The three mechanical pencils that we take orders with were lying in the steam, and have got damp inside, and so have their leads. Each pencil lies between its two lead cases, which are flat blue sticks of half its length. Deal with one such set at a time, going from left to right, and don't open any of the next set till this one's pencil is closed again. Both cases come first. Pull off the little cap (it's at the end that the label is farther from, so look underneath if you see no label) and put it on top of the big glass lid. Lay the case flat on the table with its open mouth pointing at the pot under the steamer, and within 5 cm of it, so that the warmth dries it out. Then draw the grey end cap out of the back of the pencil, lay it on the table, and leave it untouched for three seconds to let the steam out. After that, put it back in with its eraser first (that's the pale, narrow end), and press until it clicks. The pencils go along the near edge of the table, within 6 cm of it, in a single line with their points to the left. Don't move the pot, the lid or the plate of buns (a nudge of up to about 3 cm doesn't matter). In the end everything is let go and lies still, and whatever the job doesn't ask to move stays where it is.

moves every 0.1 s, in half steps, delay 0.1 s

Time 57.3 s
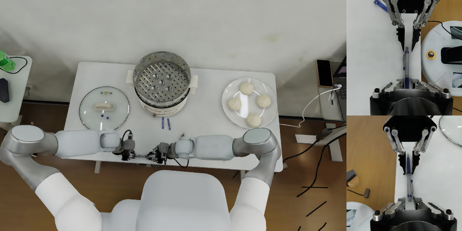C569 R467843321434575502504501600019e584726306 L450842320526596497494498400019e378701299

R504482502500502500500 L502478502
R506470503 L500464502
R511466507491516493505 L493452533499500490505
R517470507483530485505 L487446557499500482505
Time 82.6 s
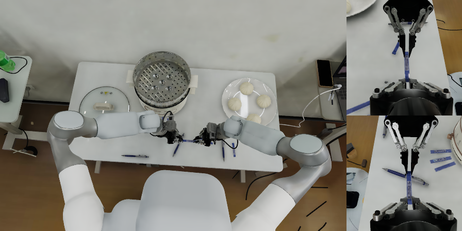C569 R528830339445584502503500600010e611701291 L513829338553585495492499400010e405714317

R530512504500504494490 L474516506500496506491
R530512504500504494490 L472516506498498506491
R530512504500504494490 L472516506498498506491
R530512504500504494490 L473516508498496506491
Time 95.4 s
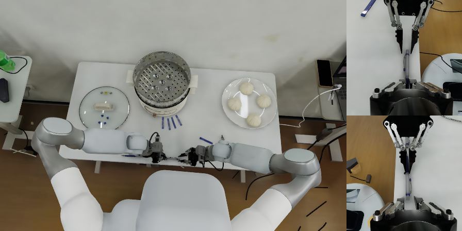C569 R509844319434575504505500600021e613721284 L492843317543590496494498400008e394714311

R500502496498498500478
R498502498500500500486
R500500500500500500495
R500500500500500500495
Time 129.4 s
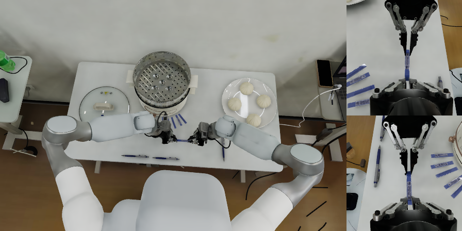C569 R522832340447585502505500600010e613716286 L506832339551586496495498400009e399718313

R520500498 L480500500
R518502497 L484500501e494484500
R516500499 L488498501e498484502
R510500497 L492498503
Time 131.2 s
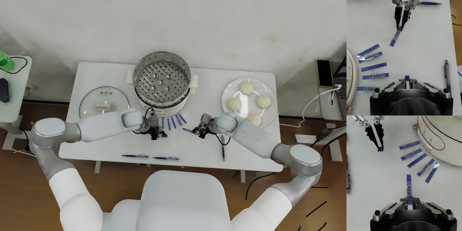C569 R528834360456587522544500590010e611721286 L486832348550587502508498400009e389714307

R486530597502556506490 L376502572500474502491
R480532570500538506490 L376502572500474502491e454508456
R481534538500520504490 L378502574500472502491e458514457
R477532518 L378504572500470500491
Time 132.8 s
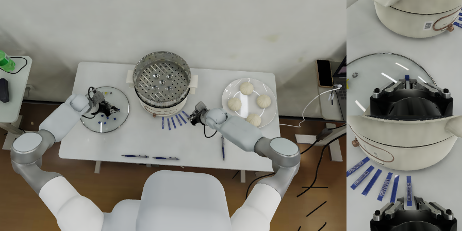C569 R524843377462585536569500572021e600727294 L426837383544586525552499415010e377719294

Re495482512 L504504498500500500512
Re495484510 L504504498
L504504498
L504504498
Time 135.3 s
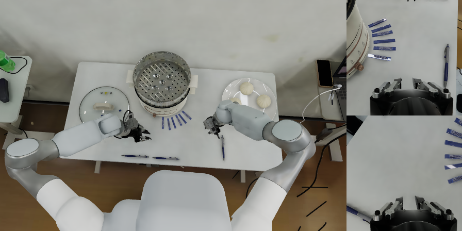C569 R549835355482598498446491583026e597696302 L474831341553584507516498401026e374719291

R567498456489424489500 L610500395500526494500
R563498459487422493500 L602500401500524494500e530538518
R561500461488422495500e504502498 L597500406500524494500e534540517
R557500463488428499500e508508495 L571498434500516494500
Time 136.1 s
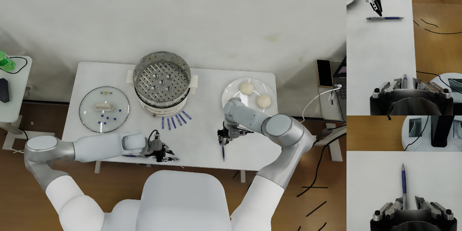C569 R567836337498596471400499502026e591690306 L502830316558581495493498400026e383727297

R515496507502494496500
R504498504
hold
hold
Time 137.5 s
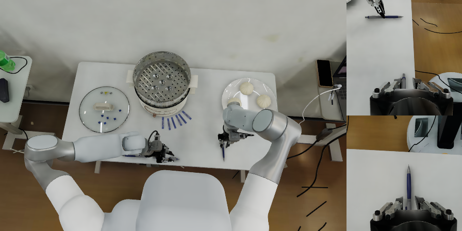C569 R569843334501596472400500498026e582689310 L501831315558581494493498400026e383727298

R498506500500500500474e481502508 L502496504
R498504500500500500473e479498510
R500500502500500498483
R498500502500500498492
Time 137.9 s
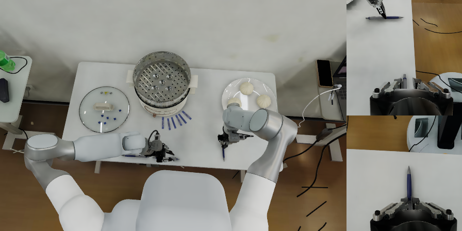C569 R569843333501596471400500499008e580689311 L502830316558581494493498400026e383726298

R500486504500500500492
R500472504500500500492
R494456498502508500492
R489448493502516498492 Le505488510
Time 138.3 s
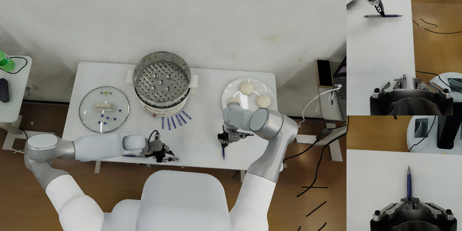C569 R568840334501596472400501500008e580686311 L502830315558581494493498400026e383726298

R470464482506540496492 Le505486510
R452484476510562495492
R442498457506574498492
R440502455504578500492e539494481 L500502500
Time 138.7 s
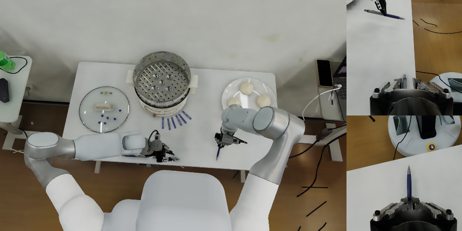C569 R561835332495597478406502534008e581679309 L502830316558581494493498400026e384724299

R436504455502580502492e552506476 L498504498
R430504456502582504492 L500504498
R432506451498580506492 L500504500
R430508450497580510492 L500504502
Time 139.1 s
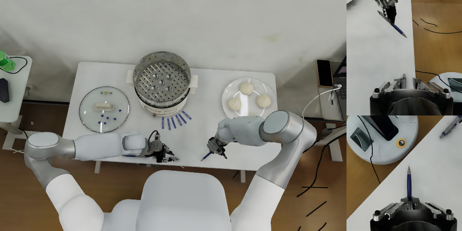C569 R548836324484598490447500585008e591681304 L502831315558581494493498400026e384724300

R432510453497580512492e573552464 L500504500e507490509
R432510453495578512492e579566457 L500504500e507490509
R447514460493560513492 L498504502
R461520467493542511492 L500504502
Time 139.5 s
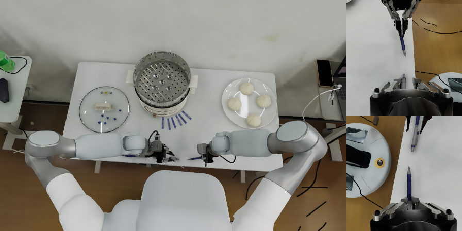C569 R538837318475597499492499600008e600688299 L502832315558581494493498400026e385723301

R483526483497520506492 L500504502
R491528487498506502492
R500520496 L500504500
R498512498
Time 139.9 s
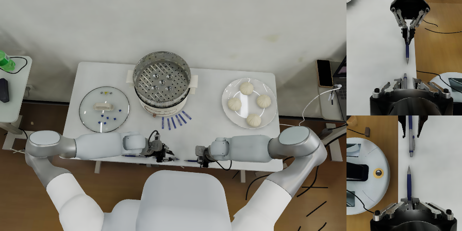C569 R534842315472596501505500600008e603695297 L502832316558581494493498400026e385723301

R498506500498500500519
R498504500500500502519
R496502498500500502516
R500502496498500500505e494498504 Le502492506
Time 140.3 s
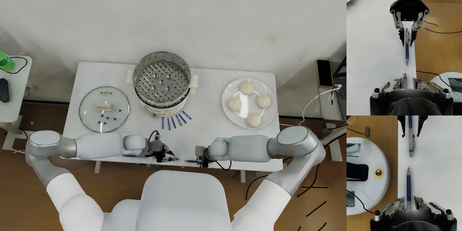C569 R534843315472596501505500600023e603696298 L502832316558581494493498400026e385723301

R500502496 Le502492506
hold
hold
hold
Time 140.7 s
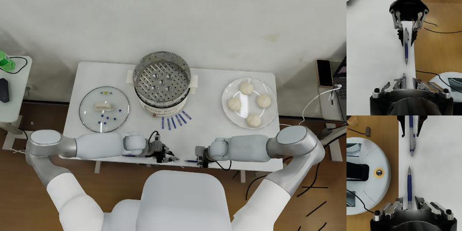C569 R534843315472596500505501600026e603695298 L502832315558581494493498400026e385723301

R500494500
R500486500
R512478499501500508500 L502500498
R524472496501500514500 L504500498
R562482495502504526494 L532504497
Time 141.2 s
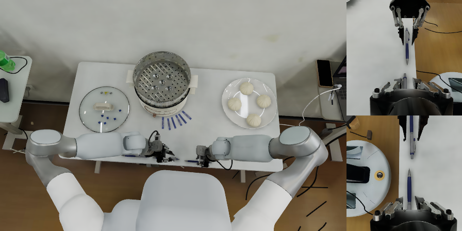C569 R534840315468595500504501600026e605694295 L502832316558581494493498400026e386723302

R582490495503504540494 L560508495
R612508497501506540495 L586510491
R612514499501508540500 L594512490
R586516495500508526500e543542436 L578510492
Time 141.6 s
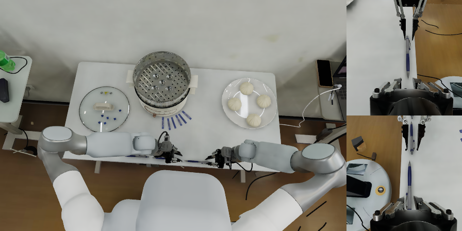C569 R546837314442581501502500600020e618694281 L515834315558581495493498400026e394727307

R562518493499506514500e527534458 L556508493
R522506498501502508500 L524508498
R514506499 L508502497
L498504500e502494504
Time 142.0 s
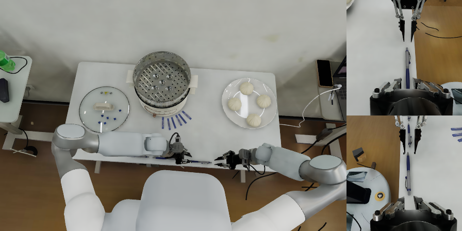C569 R556839313434575503505500600020e623700274 L525834314558581494492499400026e403731310

hold
hold
hold
hold
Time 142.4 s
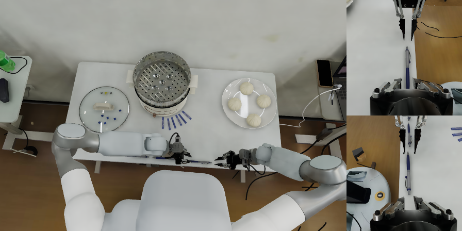C569 R556839313434575503505500600020e623700273 L524835314558581494493498400026e403731311

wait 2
R494504500 L508504497
R488506501 L518510497
R480512502 L535518491
R474516504 L545524490
R476518502 L539528491e545512514
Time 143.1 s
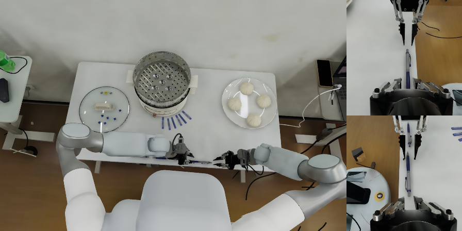C569 R554841314434575503505500600020e622701275 L529837314558581495493499400026e407733312

R484520503 L526532496e539508513
R492514503 L510528499
R496510502 L502518502
R498504502 L500510498500500500473
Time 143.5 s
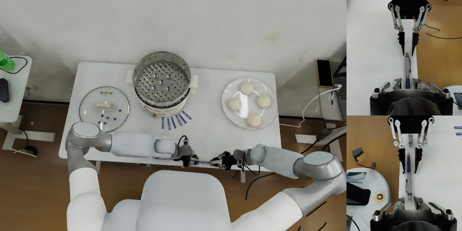C569 R551844313434575503505500600020e621703277 L534842313558581494493498400026e414735313

L500506498500500500473
L502502498500500500483e509488509
R500500504 L502502498500500500492e511486511
R500500502500500500479 L498502498500500502492
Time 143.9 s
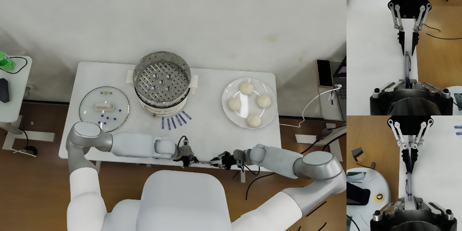C569 R551844314434575503505500600020e621703278 L534843313558581495493498400008e414735314

R500500502500500500479 L498502498500500502492
R500500500500500500488
R500500500500500500495
R500500500500500500495
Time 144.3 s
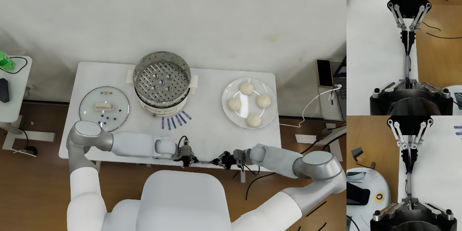C569 R551844314434575503505500600005e620703278 L534843313558581495493499400008e415734314

R500500500500500500495
hold
R502500500
R504500500
R510500499
R518500501
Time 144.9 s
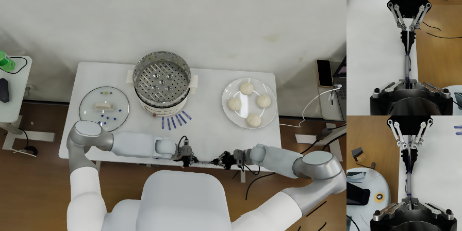C569 R551844314434575503505500600005e620703278 L534843313558582495493499400008e415734315

R524502500
R526502500
R524502498
R524502498
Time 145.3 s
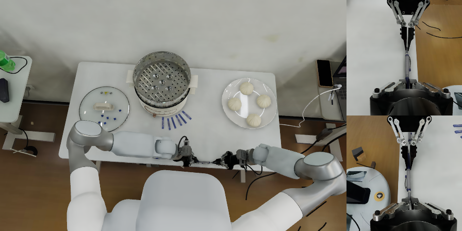C569 R555844314434575503505500600005e621703277 L534843313558582495493499400008e415734315

R518502499
R512502499
R506504498
R504504496
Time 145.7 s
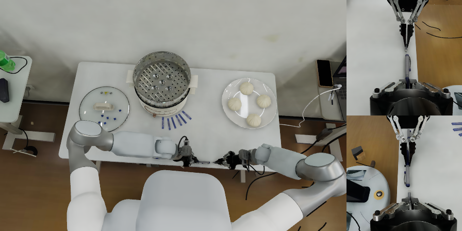C569 R557844314434575503505500600005e622703276 L534843313558582495493499400008e415734315

R504504496
R502502498
R502502498
R502502498e505506492
R502502498e505506492
R504502498
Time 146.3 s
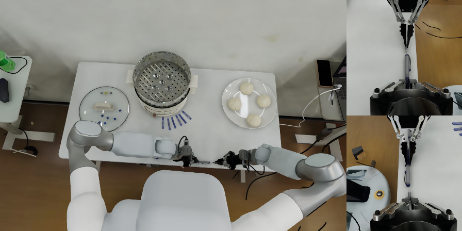C569 R557844314434575503504500600005e622703276 L534843313558582495493499400008e415734315

R504502496
R504502496
R504502498
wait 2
R502498498
R502494498
R500494500
R496494502
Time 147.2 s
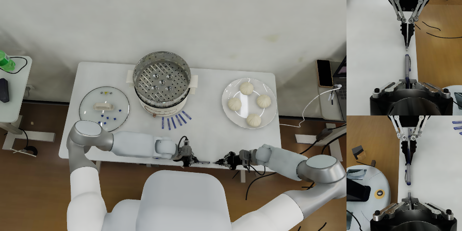C569 R558844313434575503505500600005e622703275 L534843313558582495493499400008e415734315

R494496502500500502515
R494496502500500502515 Le507488507
R496494502500500502513 Le507486507
R496496502500500502505
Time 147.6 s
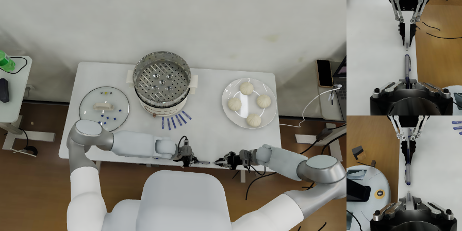C569 R558844313434575503505501600018e623703274 L534843312558582494493498400008e416733315

R502488502
R508482503
R508482505
R504484506
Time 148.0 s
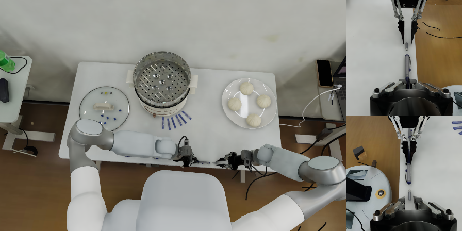C569 R560843313434575503505501600019e623702273 L534843312558582494493498400008e416732316

R500488502
R498492502
R496494502
R494494502
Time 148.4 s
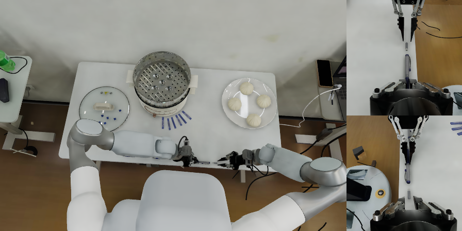C569 R560841313434575503505501600019e624702272 L534843312558582494493498400008e416732316

R494494502
R496496502
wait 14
R498504500
R498508500
R496514498
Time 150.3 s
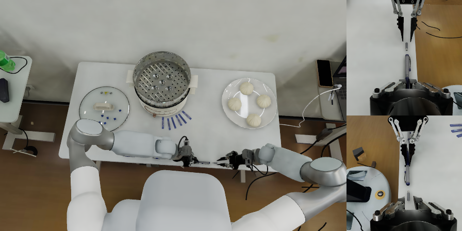C569 R560841313433575503505501600019e624702272 L534843312558582494493498400008e416732316

R496518500
R496518498
R498516500
R500510500
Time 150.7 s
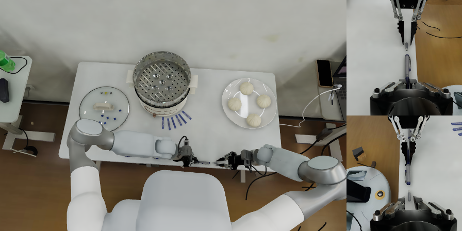C569 R559843313433574503505501600019e623703274 L534843312558582494493498400008e416732316

R500504502
R500504502502500498480
R502504502502500498480
R500502498500500500488
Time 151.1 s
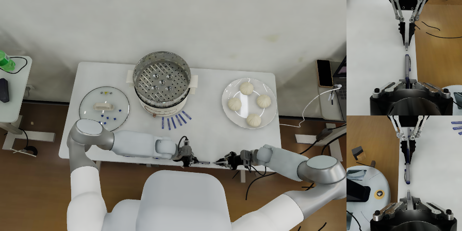C569 R559844313434575503505500600004e623703274 L534843312558582494493498400008e416732316

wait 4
R500498500
R500494500500500498496
R498488498499500488496
R492484501499500482496
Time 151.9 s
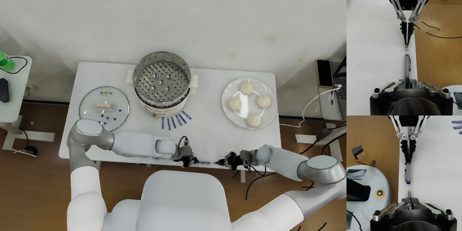C569 R559844313436576503505500600005e623703274 L534843312558582494493498400008e416732316

R486482503501500482496
R484484505501500482496
R484490501501498488496
R482494503
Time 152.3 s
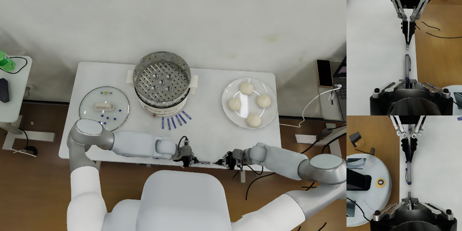C569 R557842313447585502505501600005e623698274 L534843312558582494493498400008e416732316

R490502501
R492504501
R494504500
hold
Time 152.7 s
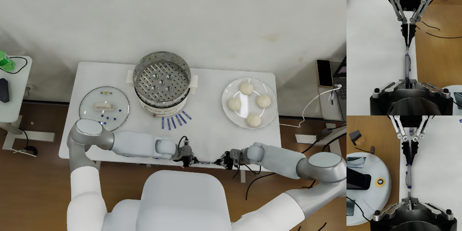C569 R556842313447585502504500600005e622698276 L534843312558582494493498400008e416732316

hold
hold
hold
hold
hold
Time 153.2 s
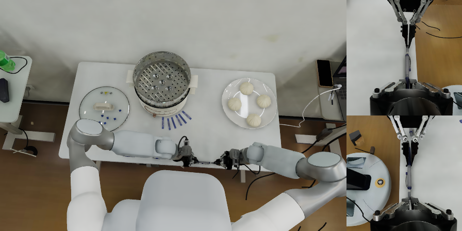C569 R556843313447585502505500600005e622698276 L534843312558582494493498400008e416732316

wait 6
R498500500
R496500500
R496500500
R494500498
R494500498
R494500498
R494498498
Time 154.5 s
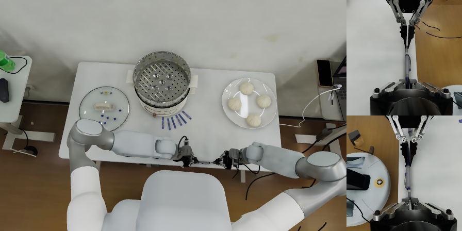C569 R555843314448585503505500600005e621698276 L534843312558582494493498400008e416732316

R494498497
R494498498
R494498498
R494498498
R494498498
R496498498
hold
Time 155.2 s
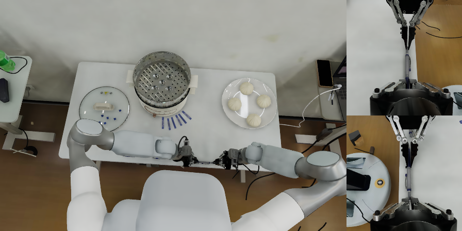C569 R555843313447585502505500600005e621698277 L534843312558582494493498400008e416732316

hold
R500502500
R500504500
R500504500
R500504500
R500504500
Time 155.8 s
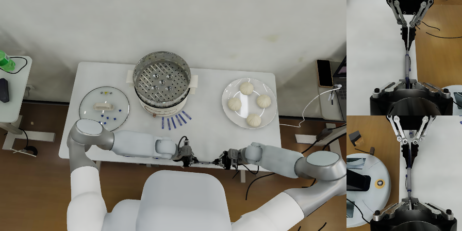C569 R554843313447585502505500600005e621698277 L534843312558582494493498400008e416732316

R500502502
R498502502
R496502500
R496502500
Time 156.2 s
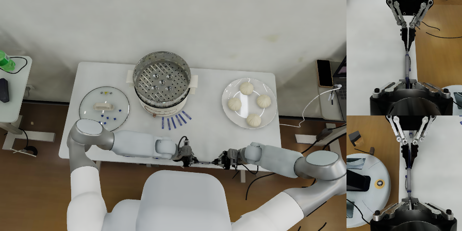C569 R553843313447585502505500600005e621698277 L534843312558582494493498400008e416732316

hold
R498502500
R498502500498500504495
R496502500499500512495
R496502500501500518495
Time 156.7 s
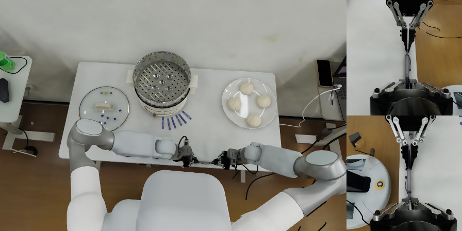C569 R553843313444583502504501600005e621700277 L534843312558582494493498400008e416732316

R498502500502502520495
R498502500499502518495
R500504502499502510495
R498502502500500506495
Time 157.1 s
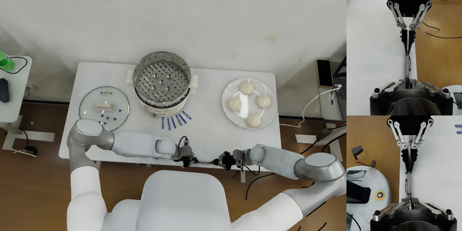C569 R551843313435576503505501600005e621703276 L534843312558582494493498400008e416732316

R494502500
R494500502
R494500502
R494500502
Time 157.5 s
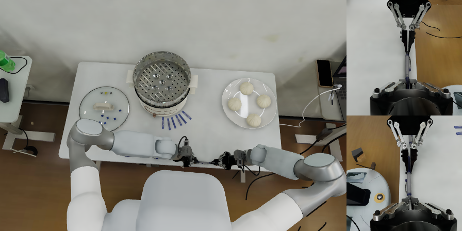C569 R551844313434575503505500600005e621704276 L534843312557582494493498400008e416732316

R496500502
R500500502
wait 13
R500498500 L500498504
R500496500 L500496504
R500496500 L500496504
R500496500 L500496504
R500496500500500500518 L502496504500500498515
R500496500500500500518 L502496504500500498515
R500496500500500500515 L502494504502500498513
R504496498 L502492504e504486506
R506480498 L500474504e499476508
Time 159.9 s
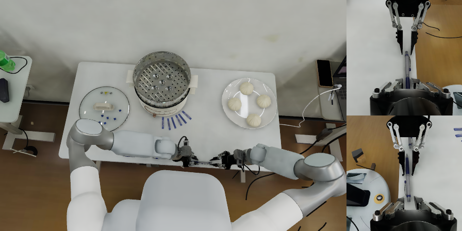C569 R551842314433574503504500600021e622702275 L533843312558582494493498400022e415731316

R506464498500502498500 L500458506
R528436504499508492514 L471446512500494502514
R548414504497514486514 L439442519500490504514
R571396514499520482510e551454363 L404444526500488504510
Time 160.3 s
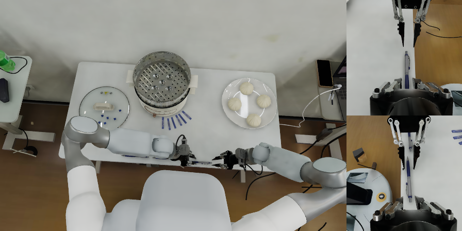C569 R554834313437577503507502600029e625698268 L528836313556583495495497400029e411725316

R582390517500524480500e549478335 L386448529500486506500
R562412521505522486500 L370454529499484508500
R538440517505516494500 L374450526498484506500
R517472509502508498500 L372450529500484506500
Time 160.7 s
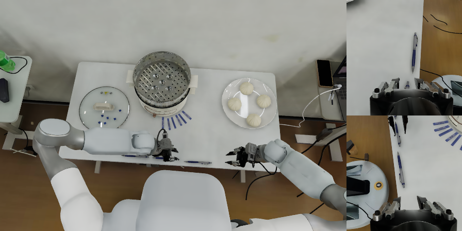C569 R568817314448585509520501598035e633692245 L504827318551586500506496400035e391714308

R506492503 L372450531500484506500
L372452531500484506500
L372452533502482506500
L378454532502484506500
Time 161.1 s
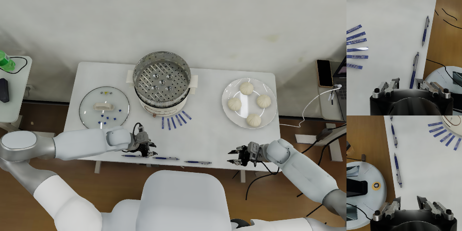C569 R569815315449585511522501598035e633693241 L473818324545589506520496402035e372703290

L384456530502484506500
L422468525504488504500
L457478516502494502500
L489488507e497486492
